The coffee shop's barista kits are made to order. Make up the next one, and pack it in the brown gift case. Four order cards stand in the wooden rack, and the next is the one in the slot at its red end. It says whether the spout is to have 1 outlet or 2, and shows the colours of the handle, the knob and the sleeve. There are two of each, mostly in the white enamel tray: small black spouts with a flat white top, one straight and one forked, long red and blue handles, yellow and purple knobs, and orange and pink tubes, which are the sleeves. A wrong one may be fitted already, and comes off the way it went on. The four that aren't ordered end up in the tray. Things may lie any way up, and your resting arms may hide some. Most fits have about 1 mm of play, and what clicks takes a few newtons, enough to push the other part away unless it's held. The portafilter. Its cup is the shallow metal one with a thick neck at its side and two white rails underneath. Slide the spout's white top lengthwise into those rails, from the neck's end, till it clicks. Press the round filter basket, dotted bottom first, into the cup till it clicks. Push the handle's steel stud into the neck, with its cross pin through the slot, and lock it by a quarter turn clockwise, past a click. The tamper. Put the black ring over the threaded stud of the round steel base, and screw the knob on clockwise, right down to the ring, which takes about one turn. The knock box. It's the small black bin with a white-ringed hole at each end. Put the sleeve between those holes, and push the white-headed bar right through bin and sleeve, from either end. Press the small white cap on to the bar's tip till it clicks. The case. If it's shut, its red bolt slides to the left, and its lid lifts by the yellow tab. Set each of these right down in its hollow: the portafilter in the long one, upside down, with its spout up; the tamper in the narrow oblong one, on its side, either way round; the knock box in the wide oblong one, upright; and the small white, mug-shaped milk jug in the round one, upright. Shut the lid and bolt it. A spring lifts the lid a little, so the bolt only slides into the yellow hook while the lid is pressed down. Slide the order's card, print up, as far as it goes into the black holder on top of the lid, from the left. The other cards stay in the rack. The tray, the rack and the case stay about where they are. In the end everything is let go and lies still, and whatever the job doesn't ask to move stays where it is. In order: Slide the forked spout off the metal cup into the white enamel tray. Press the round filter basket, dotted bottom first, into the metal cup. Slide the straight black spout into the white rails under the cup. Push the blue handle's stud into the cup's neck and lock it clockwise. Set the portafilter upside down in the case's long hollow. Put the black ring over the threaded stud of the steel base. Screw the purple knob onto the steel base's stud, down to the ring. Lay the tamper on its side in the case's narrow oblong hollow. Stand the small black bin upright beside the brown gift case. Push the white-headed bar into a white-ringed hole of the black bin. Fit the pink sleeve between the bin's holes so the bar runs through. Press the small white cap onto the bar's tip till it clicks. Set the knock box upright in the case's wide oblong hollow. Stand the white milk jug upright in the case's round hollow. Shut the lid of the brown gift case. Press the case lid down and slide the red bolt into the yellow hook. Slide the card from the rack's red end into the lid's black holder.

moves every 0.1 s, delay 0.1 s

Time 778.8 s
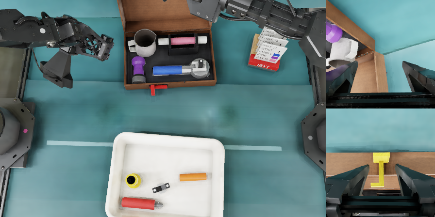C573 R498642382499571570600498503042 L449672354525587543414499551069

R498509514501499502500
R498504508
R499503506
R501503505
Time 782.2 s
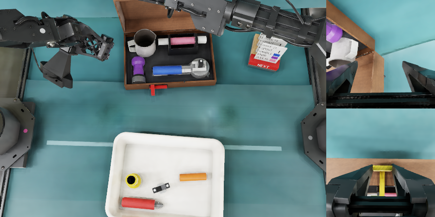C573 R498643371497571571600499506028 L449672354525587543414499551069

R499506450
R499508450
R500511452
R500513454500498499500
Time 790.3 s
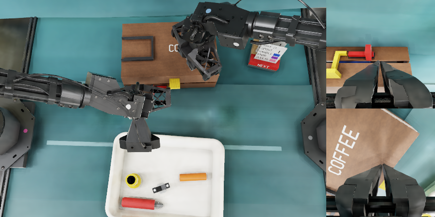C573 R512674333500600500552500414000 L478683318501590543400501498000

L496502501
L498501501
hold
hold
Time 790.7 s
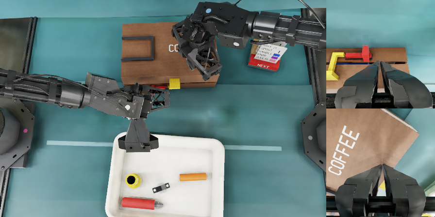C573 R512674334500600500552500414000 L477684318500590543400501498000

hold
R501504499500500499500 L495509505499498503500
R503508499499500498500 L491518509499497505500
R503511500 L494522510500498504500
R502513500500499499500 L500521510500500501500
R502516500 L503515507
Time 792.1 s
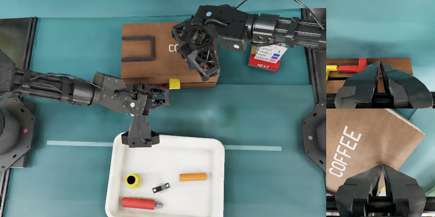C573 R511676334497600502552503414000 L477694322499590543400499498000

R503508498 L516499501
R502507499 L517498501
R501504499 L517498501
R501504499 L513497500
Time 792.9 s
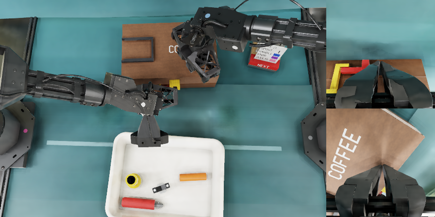C573 R511677334498600501552502414000 L482694323498590543400499497000

R501504499 L505497500
R501504499 L504498500
R501504499 L503498500
R501504499 L503499500
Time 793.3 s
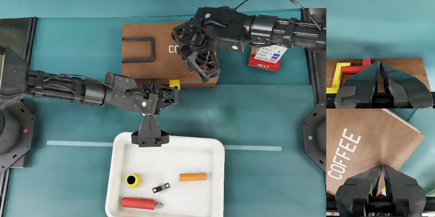C573 R511677334498600501552502414000 L483694323498590543400499497000

R501504499 L503499500
R501504499 L502499500
R501504499 L502499500
R501504499 L502499500
R501504499 L502499500
R501504499 L502499500
R501504499 L502499500
R501504499 L502499500
R501504499 L502499500
R494488503501500503500 L502492498500501498500
R486471506503500507500 L502486495501501497500
R503458513502504505514 L508469487500503494500
R522448520501508502510 L513455479500504491500
R545450527500515501507 L501463481500501498500
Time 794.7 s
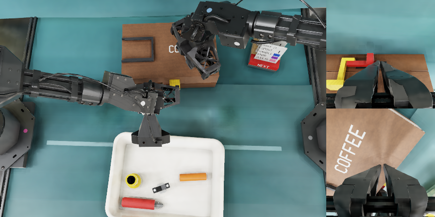C573 R513670337498600502549503413011 L486687321504590543400505499000

R558457530500521500500 L486479487500498506500
R565467526500525501500 L483492495500497507500
R567473522500526501500 L490494498500498503500
R567478516500526502500 L495494498
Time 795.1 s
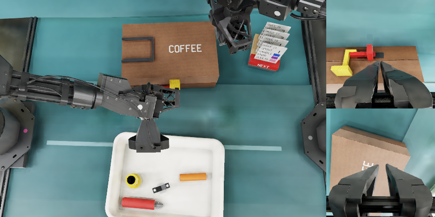C573 R535658347498600502523502403011 L483683318499590543400500498000

R568481511500527502500 L497494498
R569485504500528501500 L497494498
R569487499500529501500 L496495498
R553506489496524498500 L497496499
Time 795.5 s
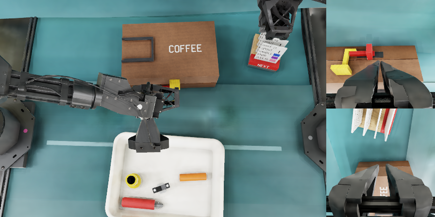C573 R559653350498600503489503401011 L483682318499590543400500498000

R538524482492518494500 L497499499
R514524489496509497500 L497500499
R499515502503504502500 L497501499
R496507507504502503500 L498502499
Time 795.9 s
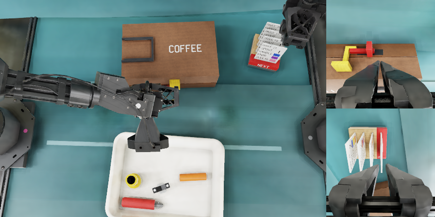C573 R567660347501600499474499403011 L483681318499590543400500498000

R497502504502501502500 L498502499
hold
hold
hold
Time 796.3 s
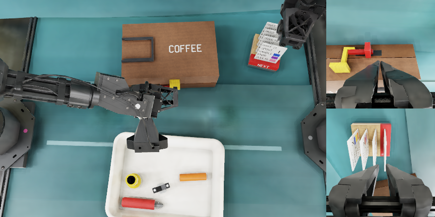C573 R567660348500600501473501404011 L482681318499590543400500498000

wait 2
R503511494497500498500
R507523487494500496500
R503528491495500497500
R499529498498500500500
R496522503501500501500
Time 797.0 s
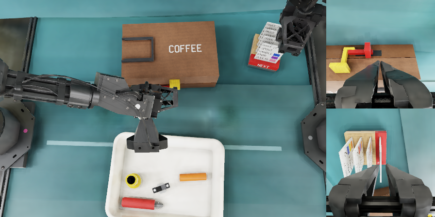C573 R568668345502600497473498404011 L482681318499590543400500498000

R495517505503500502500
R496510504
R497506503502500501500
R498504501
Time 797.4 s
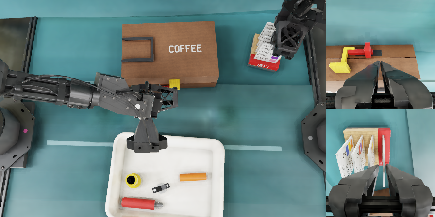C573 R567672347500600500472500404011 L482681318499590543400500498000

R499503500
R500502499
R500502499
R500502499499499500490
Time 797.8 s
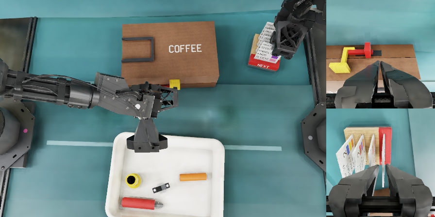C573 R566672347499600501472501404011 L482681318499590543400500498000

R500502499499499500490
hold
hold
hold
hold
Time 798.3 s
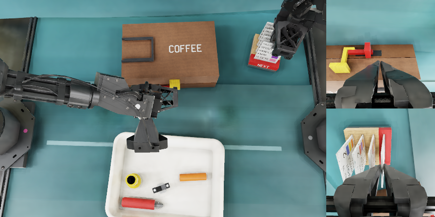C573 R566672347499600501472501404002 L482681318499590543400500498000

hold
hold
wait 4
R495486506504500503499 L509496482501503499540
R490471513507500505499 L517493465503507497540
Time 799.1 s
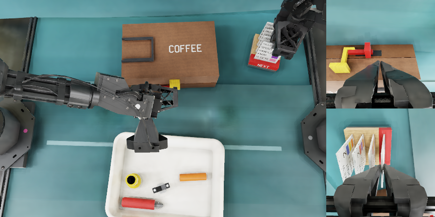C573 R566672347499600501473501404002 L482681317499590543400500498011

R490456512507500505499 L518478470514498492540
R493447509506501504498 L515466484525488488538
R498457499500500501498 L512458495529482483524
R502472490494498498498 L511455498530483480510
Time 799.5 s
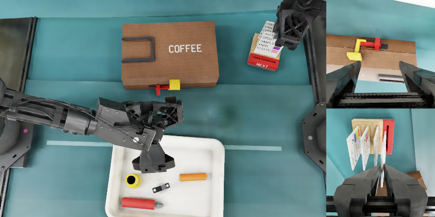C573 R565660349497600503473502404003 L486671309504577563402515488068

R492487477486491503498 L509456498529485477500
R482495468482484509498 L506460497528486476500
R471499466480481516498 L509471498526490473500
R466499465480480521498 L513480500524494470500
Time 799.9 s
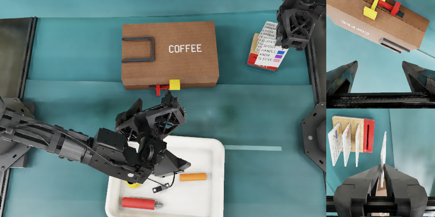C573 R561659339491598482491481402003 L488657308510550586415550481068

R463495466482481525498 L519489501522498468500
R463493466482482526498 L521496501522500468500
R464489469484483528498 L523500501521502468500
R464485471485484530498 L524502500520504467500
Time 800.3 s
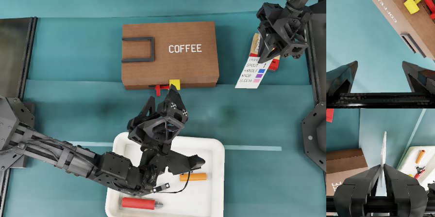C573 R548657327470585457525463410003 L495653309522520595445583495068

R464481475487487533498 L522500495519508466500
R464477478489489534498 L519497490518511466500
R465473484491492535499 L519500482514517467500
R467470488492494536499 L521504476511521468500
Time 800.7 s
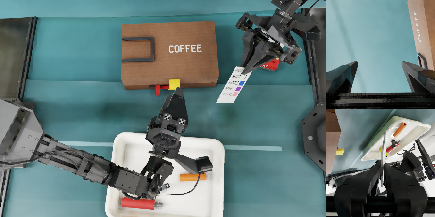C573 R536651319449562440554469422003 L501652307534490593488598516068

R469464493496496536499 L521496475506524468500
R472459497499498536499 L520485476503524468500
R482470500499500523499 L513488484502515480500
R492483500498501511499 L506496492503507492500
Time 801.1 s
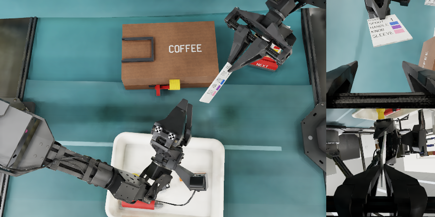C573 R527641317433537436566491425003 L508648299549470582528594517068

R497491500499501504498 L502502496502502498500
R498493500 L501503497
R499494501 L501504498
R499494501 L501503498
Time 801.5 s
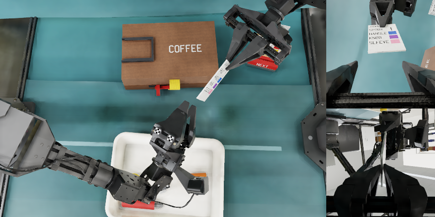C573 R526640317432535436566492425003 L508648299550469581530594518068

R499494500 L501502498
R500495500
R500496500
R500497501
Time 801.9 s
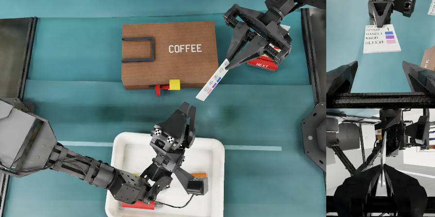C573 R526639317431534436566492425003 L508649299550468581530594519068

R500498501
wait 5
L509502504499498497500
L518504508499496495500
L513500509499494496500
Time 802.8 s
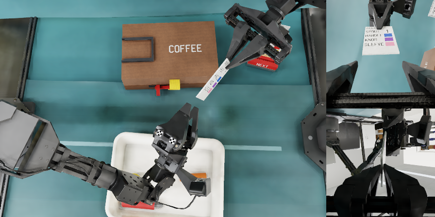C573 R526639317431534436566492425003 L511649298549467581533593518068

L504493510500492498500
L499492510501494499500
L499496507501496500500
L500497514500497500500
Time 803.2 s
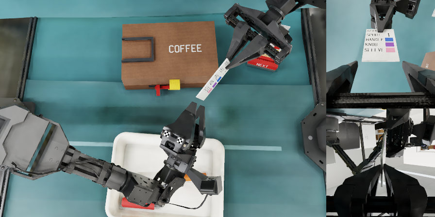C573 R526639317431534436566492425003 L512648299543466583534592520068

L501495522500495500500
L504493523500496500500
L506493520500498500500
L506495511500501501500
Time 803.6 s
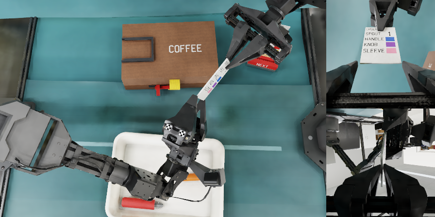C573 R526639317431534436566493425003 L513647304541466585534592521068

L506496506
L503496504
L502496505
L501496505
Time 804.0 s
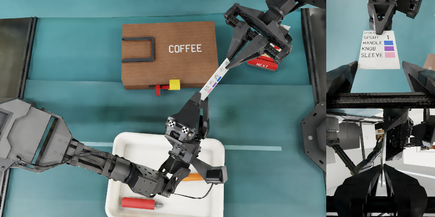C573 R526639317431534436566493425003 L515646304542466584534592520068

L500496505
L500497505500499501460
L500497505500500501460
L500498506500499501460
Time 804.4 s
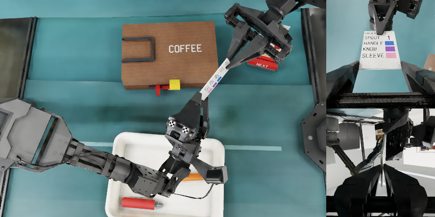C573 R526639317431535436566493425003 L515646304543466584534592520063

L500497505500500500460
L500497504500500500460
L499497503
L499497503
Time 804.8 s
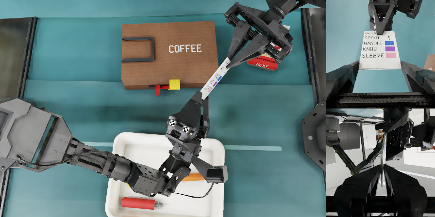C573 R527639318431535437565493425002 L515646304543466584534592520063

L499498503
L500498502
L500499502
L500499502
L500499502
L500499502
L500499502
L500499502
L500499502
L500499502
L500499502
L500499502
hold
L500499502
R500500499500500500515 L500499502
R500500499500500500515 L500499502
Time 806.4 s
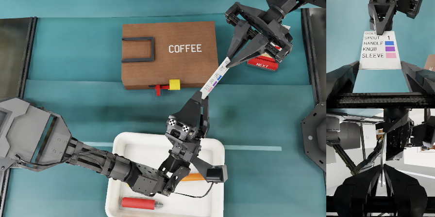C573 R526639318430534437565493424006 L515646305543466584533592520063

R500500499500500500511
L499502492
R509495522502505501500 L499501492
R516490544503511502500 L499501492
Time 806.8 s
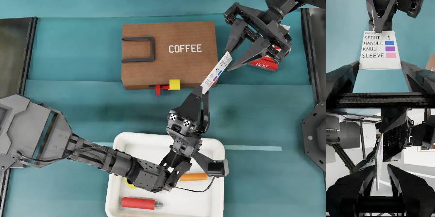C573 R526638318430534437565494424016 L515646307542466584533592521063

R522490531501505500500 L492490509499496500490
R523493506498495498500 L485477524498492499490
R515496493498492498500 L468480543494482505490
R508498496499496499500 L454490558489473512490
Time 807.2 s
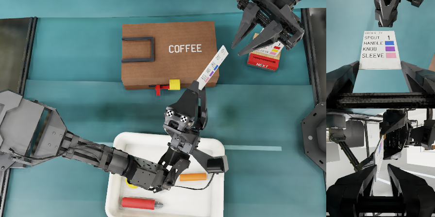C573 R533635324430534437565493425016 L510640312535469589530593521063

R503500501 L443502560485468517490
R502500503 L439507554483468519490
R502500503 L436510544481471520490
R502500503 L435512537479472520490
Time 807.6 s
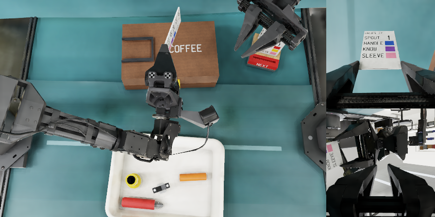C573 R533635323431534436566493425016 L489640331502492600501600508063

R501500502 L434514528477474520490
R501500502 L434515522475475520490
R501500502 L434516513473477519490
L435517507471478518490
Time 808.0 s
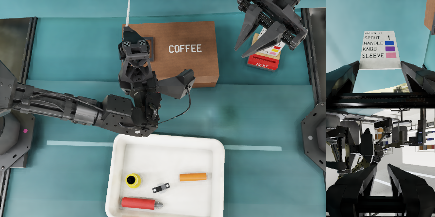C573 R533635324431534436566493425016 L466644339471519594480594474063

L437517499469481517490
L439517494468483516490
L442517486466485515490
L445517481464486514490
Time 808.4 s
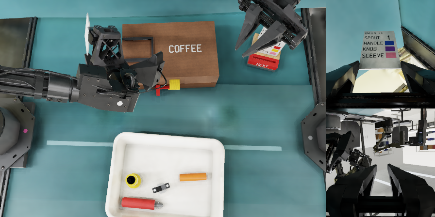C573 R533635324431534436566493425016 L444648337447545572473571435063

L449515475463488511490
L453514471462489509490
L458511466461492507490
L462509463460493505490
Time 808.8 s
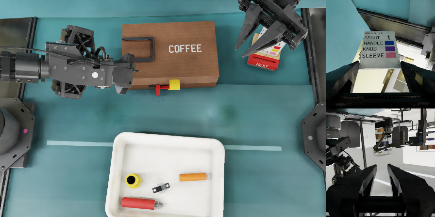C573 R533635324431534436566493425016 L427651327434565538477531408063

L469509463460493501490
L473510465460492499490
L481513470460492495490
L488517474460492491490
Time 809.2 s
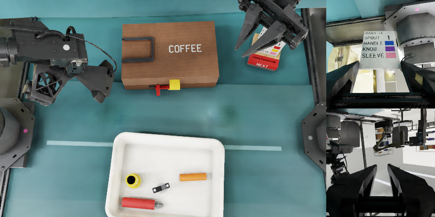C573 R533635324431534436566493425016 L417652315436577499483485403063

L495521477461491487490
L500524479462491485490
L506524482464491482490
L510524484465490480490
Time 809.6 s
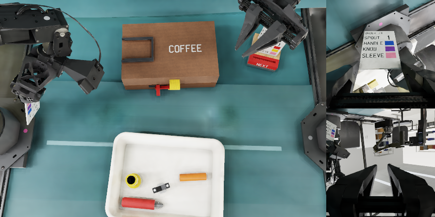C573 R533635324431534436566493425016 L416658308454579459484447417063

L515520489468489475490
L518516493472488472490
L523513501478485468490
L527511506482483467490
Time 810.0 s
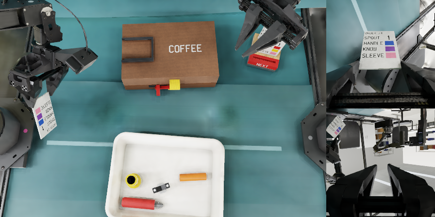C573 R533635324431534436566493425016 L421662306488572432469432433063

L534507505488488467490
L539503502493494468490
L528503498495497480490
L515504498495498492490
